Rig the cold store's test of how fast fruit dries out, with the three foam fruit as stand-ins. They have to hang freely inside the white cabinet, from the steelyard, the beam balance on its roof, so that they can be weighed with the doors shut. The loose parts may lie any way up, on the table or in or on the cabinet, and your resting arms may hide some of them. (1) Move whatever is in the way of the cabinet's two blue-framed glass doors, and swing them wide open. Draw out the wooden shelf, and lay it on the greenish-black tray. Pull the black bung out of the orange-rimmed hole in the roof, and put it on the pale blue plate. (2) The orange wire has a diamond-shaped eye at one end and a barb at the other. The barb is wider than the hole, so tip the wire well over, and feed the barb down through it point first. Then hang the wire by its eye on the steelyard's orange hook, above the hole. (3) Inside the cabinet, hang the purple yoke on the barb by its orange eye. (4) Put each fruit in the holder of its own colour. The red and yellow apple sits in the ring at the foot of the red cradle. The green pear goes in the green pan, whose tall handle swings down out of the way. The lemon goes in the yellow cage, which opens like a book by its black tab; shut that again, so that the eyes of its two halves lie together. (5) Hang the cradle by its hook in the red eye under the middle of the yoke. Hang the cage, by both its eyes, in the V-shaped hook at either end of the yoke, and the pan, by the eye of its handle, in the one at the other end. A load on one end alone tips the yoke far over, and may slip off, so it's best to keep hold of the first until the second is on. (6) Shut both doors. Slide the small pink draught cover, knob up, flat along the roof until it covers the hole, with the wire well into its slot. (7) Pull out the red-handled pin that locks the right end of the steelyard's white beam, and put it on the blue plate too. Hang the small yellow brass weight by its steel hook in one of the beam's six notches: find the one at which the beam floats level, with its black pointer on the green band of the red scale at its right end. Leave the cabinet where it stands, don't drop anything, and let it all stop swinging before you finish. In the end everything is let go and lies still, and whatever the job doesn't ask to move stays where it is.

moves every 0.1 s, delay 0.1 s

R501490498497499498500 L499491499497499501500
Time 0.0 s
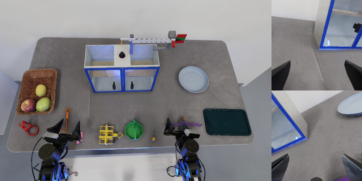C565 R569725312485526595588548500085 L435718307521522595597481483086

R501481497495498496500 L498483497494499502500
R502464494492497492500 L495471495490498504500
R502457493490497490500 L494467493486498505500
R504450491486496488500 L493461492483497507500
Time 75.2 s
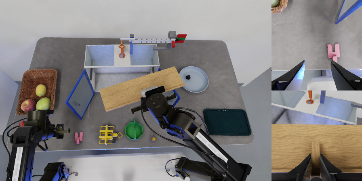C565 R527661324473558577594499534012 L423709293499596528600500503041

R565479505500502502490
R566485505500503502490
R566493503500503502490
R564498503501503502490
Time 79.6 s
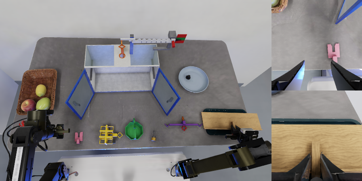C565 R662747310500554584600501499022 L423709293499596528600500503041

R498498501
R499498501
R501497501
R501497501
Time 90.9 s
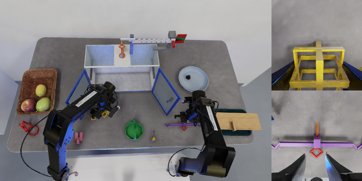C565 R587734312499600500600501502031 L471745330497600500440498420070

L500503498
L500503498
L500503497
L500503497
L500503498
L500502498
L500503497
L500503497498500500517
L500503498498500500517
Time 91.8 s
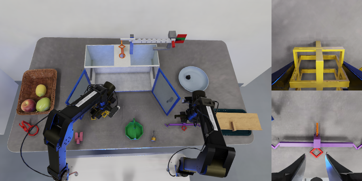C565 R587734312499600500600501502031 L471745330497600500440499420070

L500502498498500500514
L500502497
L501502497
L501502497
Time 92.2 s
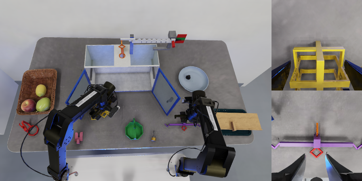C565 R587734312499600500600501502031 L471746329497600500440498420085

L501501497
L501501497
L501502497
L501502497
L501502497
L501501497
L501501497
L501501497
L501501498
L501501498
L501501498
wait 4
R500503501 L501494499
R500505501 L501488499
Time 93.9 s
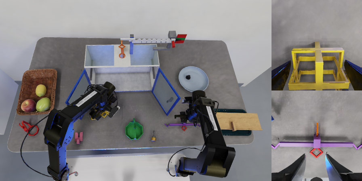C565 R587734312499600500600501502031 L471746329497600499440497420085

R501511501 L500479499
R501516502 L500472498
R502520503 L498467494501499499500
R502521504 L496466489501498498500
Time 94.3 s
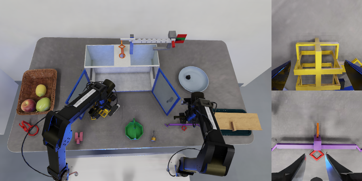C565 R587738312499600499600501502031 L471738329497600499440498420085

R502520503 L486468469504495495500
R502519503 L478470451506493493500
R502514503 L473470444508492491500
R502510503 L473472447510491489500
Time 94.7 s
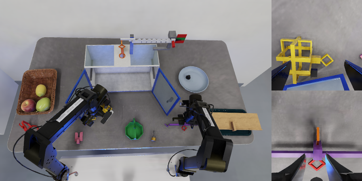C565 R588746312499600499600501502031 L465726315503600505444505417085

R502505503 L467474451510489489500
R502502502 L462476454509488489500
L451482464508485491500
L443487471506483493500
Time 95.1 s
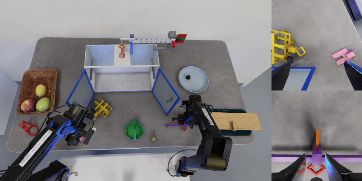C565 R588747313499600500600501501031 L451716295514597520458524412085

L437492489504477495500
L435496502502474496500
L438500518501472495500
L440501528500471494500
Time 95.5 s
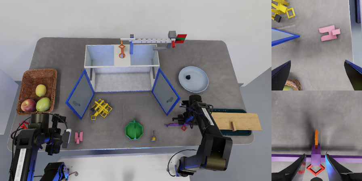C565 R588747313499600500600501501031 L427714291512595528493529404085

L444503538500470492500
L445504543500469491500
L451507546499468489500
L455509548497468488500
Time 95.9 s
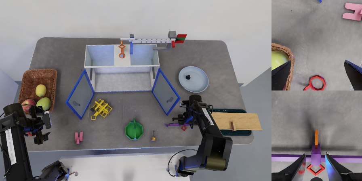C565 R588747313499600500600501501031 L405716304511595528534523409085

L464510545496471488500
L470510542495473489500
L477508536494476489500
L480508532494479490500
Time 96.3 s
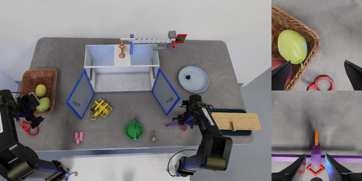C565 R588747313499600500600501501031 L391722320516595525566509425085

L485507525494483491500
L489506520495486492500
L492504514497489494500
L494502510498492496500
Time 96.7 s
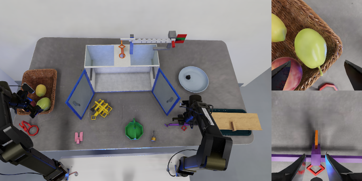C565 R588747313499600500600501502031 L385725329521595522579496439085

L497500507499495498500
L498499504499497499500
L499499502
L500499502
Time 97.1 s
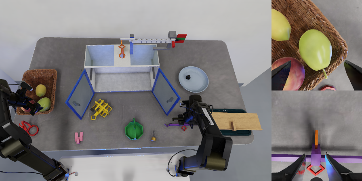C565 R588747313499600500600501502031 L383726331522595521583493444085

hold
L499499502
L499499502
hold
L500498501
L499498501
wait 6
R500500500500501500469
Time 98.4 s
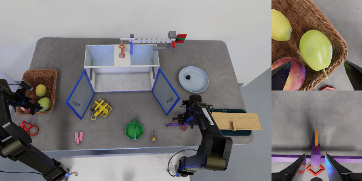C565 R588747313499600500600501502031 L383726332523595521583493444085

R500500500500501500469
R500500498499501500482
R499501496499500501487
R499501496499500501487
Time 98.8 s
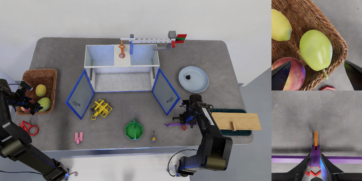C565 R588747314499600501600501501014 L383726332523595521583493445085

R499500497499500501487
R499501497
R498501497
R498500497
R498500497
R499501496
R498501496
R498500497
R498500497
R498501496
R498501496
R498500497
R498501497
R498501496
R498494496
R498486496
R497476496499500501490
R496470494500501501490
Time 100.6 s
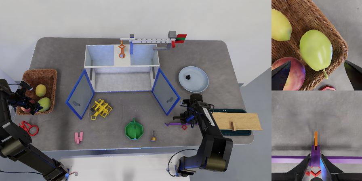C565 R589745314499600502600501501014 L383726332522595521583493445085

R492469491505503503490
R488470489510506504490
R477473487518511506490
R468478485523514508490
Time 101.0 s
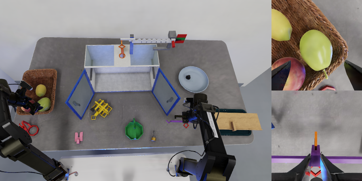C565 R587733313499599515600502496014 L383726332522595521583493445085

R451476489523520508490
R440473494521525507490
R438469499521528506490
R444466502522531505490
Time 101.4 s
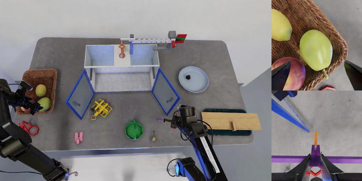C565 R567723310497589545597513479014 L383726332522595521583493445085

R448464513525525503490
R450463522528519501490
R450471532528510497490
R449475537527503494490
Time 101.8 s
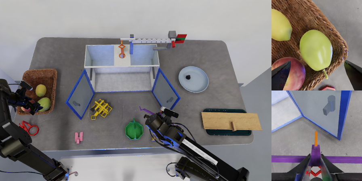C565 R544711315508572569590525464014 L383726332522595521583493445085

R449483543524496490490
R449487546522492487490
R450489550521489484490
R451487552520488483490
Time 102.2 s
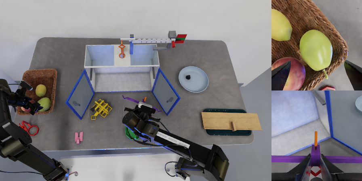C565 R523708330510548587595523477014 L383726332522595521583493445085

R454481555521488484490
R456476554521488484490
R458474549519491487490
R459476544517492490490
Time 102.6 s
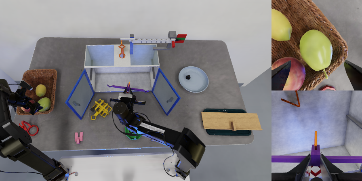C565 R505704350503522597599509495014 L383726332522595521583493445085

R464480537513493493490
R468483532511494494490
R473486526509496495490
R476490521507496496490
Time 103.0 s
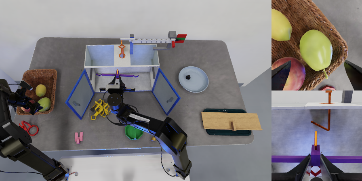C565 R491697364498505600600502502014 L383726332522595521583493445085

R483494515504497497490
R486495511503497498490
R491498506502498498490
R493499503
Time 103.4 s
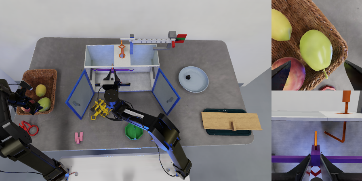C565 R486695370496499600600500504014 L383726332522595521583493445085

R495500502
R496500501
R496502500
R496502500
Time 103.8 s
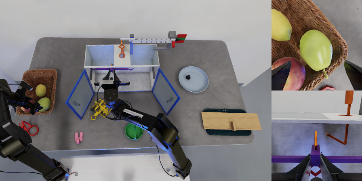C565 R485694370496498600600500504014 L383726332522595521583493445085

R496502500
R496502500
R496502500
R497502500
R498501500
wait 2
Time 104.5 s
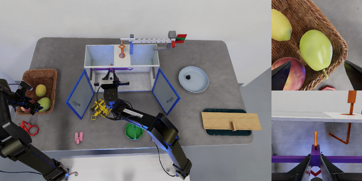C565 R485695370495498600600499505014 L383726332522595521583493445085

hold
R504499508
R508498515500499500490
R512497521
R513498521500499500490
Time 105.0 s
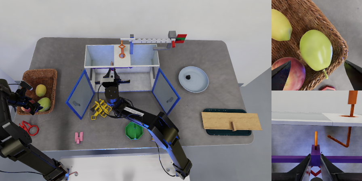C565 R486694374494498600600498506014 L383726332522595521583493445085

R510499512
R509501505
R508501500
R510499499
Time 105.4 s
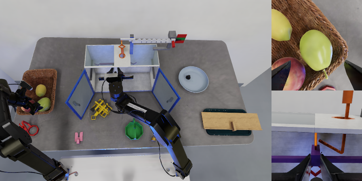C565 R490694378493499600600497507014 L383726332522595521583493445085

R512500500
R513503500
R512506500
R512505499
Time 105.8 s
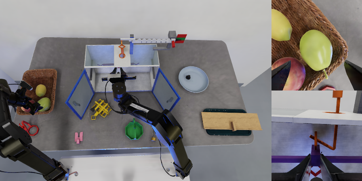C565 R493696379493499600600497507014 L383726332522595521583493445085

R508501499
R507502499
R506504499
R508505500
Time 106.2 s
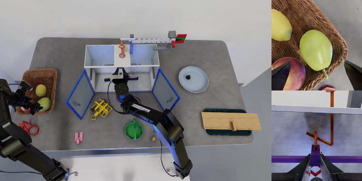C565 R496698379493498600600498507014 L383726332522595521583493445085

R506504500
R505505499
R504505499
R505506499
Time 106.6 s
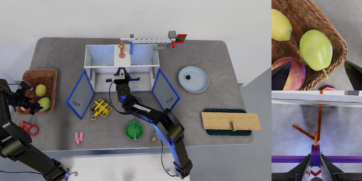C565 R498700379493499600600498507014 L383726332522595521583493445085

R505503500
R503502500
R502502500
R501502499
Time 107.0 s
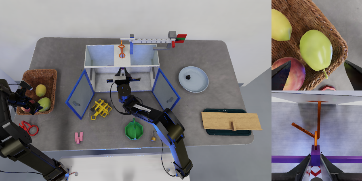C565 R499700379493498600600498507014 L383726332522595521583493445085

R501502499
R501502499
R501502499
R501502499
R501501500
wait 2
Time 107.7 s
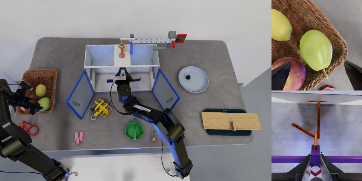C565 R499700379493498600600499507014 L383726332522595521583493445085

hold
R501501500499500500518
R501501500499500500518
R501501500499500500514
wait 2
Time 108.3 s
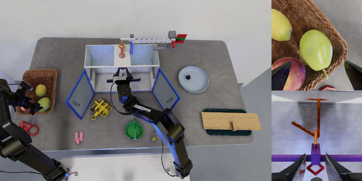C565 R499701379493499600600499507030 L383726332522595521583493445085

hold
hold
hold
hold
hold
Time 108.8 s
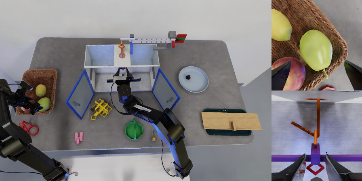C565 R499701379493499600600499507030 L383726332522595521583493445085

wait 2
R500500486 L502508502
R501501472 L503515504
R501498464 L504521506
R502496464 L503522506
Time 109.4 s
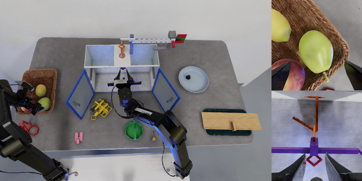C565 R499702372492500600600498508030 L384728332522595521583493445085

R518495460499501499500 L503522506
R533494455496500497500 L503522506
R542494452492500497500 L503522506
R544497451489500496500 L503522506
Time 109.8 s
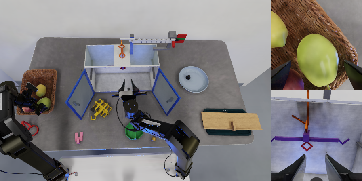C565 R508699356491503600600497509030 L385736334523595521583493445085

R542502448486501496500 L502515503
R540505447485501496500 L500509500
R541506446485502496500 L499506497
R544506447486502496500 L499505496
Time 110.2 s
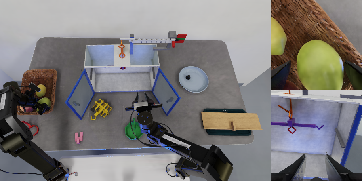C565 R525698337491519598599494510030 L386739336523595523583494444085

R550505452486501497500 L499505496
R555506457485500498500 L499505496
R554511467485496500500 L499505496
R550515474486493501500 L499505496
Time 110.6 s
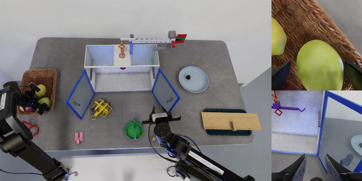C565 R545697320491535593599495511030 L386739336523595523583494444085

R542514480489490500500 L499505497
R536510483492489500500 L499504497
R527507487495488500500 L499503497
R519505490497488500500 L499503497
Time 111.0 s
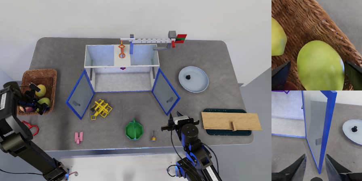C565 R564702314485547587598500517030 L386740336523595523583494444085

R511502493499490499500 L499503497
R507500494500491499500 L499503497
R504497496501494499500 L499503497
R501496498501496499500 L499503496
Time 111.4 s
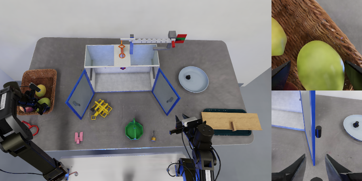C565 R570704312477550583597502526030 L386740336522595523583494444085

R499494500502497499500 L500502497
R499494501 L500501498
R499494501 L501501498
R499494501 L501501498
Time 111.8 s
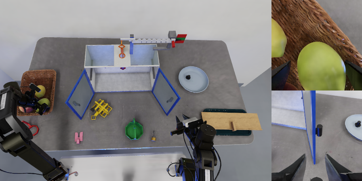C565 R570705312475551582596502528030 L385740336522595522583494444085

R499494501
R499494501
R500494501
R499494501
R500495501
R500495501
R500495501
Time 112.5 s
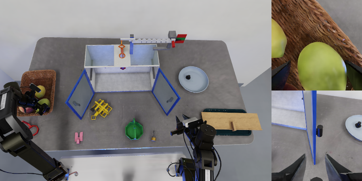C565 R570704312475550583596502528030 L385741336522595521583493445085

R500496501
R500496501 L500498502
R500496501 L500498502
R500496501
R500496501 L500499502
R500496501 L500498502
R500497501 L500498502
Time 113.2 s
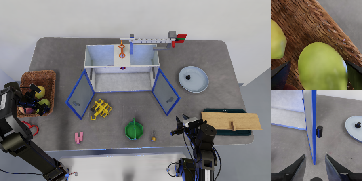C565 R570704312475550583596501529030 L386741335522595521583493445085

L500499502
L500499502
L500498502
L500499502
L500499502501500499493
L500498502501500500493
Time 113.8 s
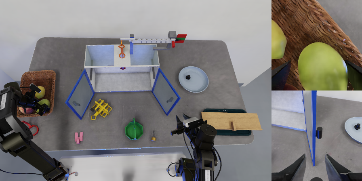C565 R570703312475549583596501529030 L386741335522595520583492445084

L500498502501500500486
L499498502502500500486
L499498503502500500486
L499497504502500500486
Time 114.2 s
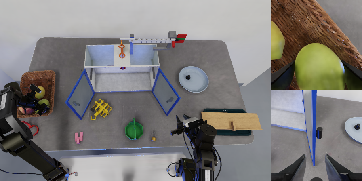C565 R570703312475549583596501529030 L386741335523595520583491445070

L499497504502500501486
L499497504502500501486
L499497504502501501493
L499497504502501501493
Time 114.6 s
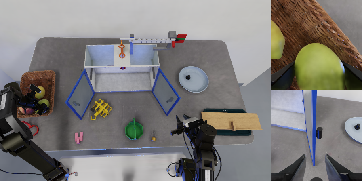C565 R570703312475549583596501529030 L386741335523595520583491445068

L499497504502501501493
L499497504
L499497504
L499497504
L499498504
L499498503
L500498503
L499498503
L499498503
L500498503
